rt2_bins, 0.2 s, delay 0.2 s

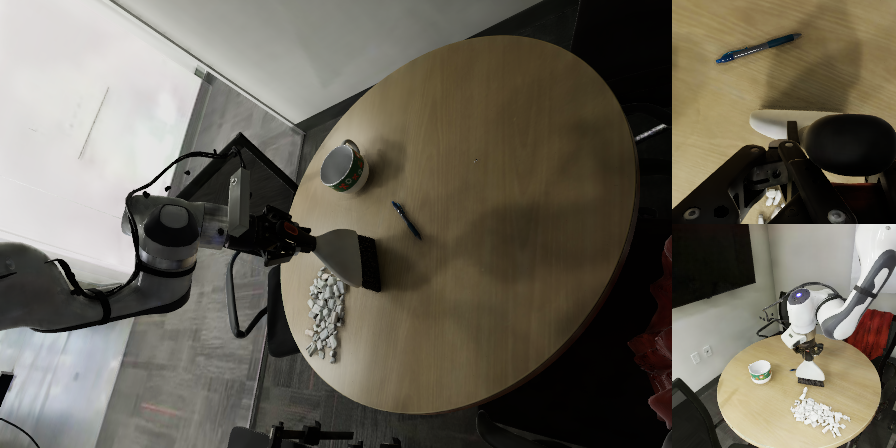R 587 28 207, 12 -37 -92, -95 -30 -1, 39. Camera 282 -629 757, 38 67 -64, 12 -72 -68

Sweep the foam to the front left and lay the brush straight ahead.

0 124 141 128 128 128 128 255
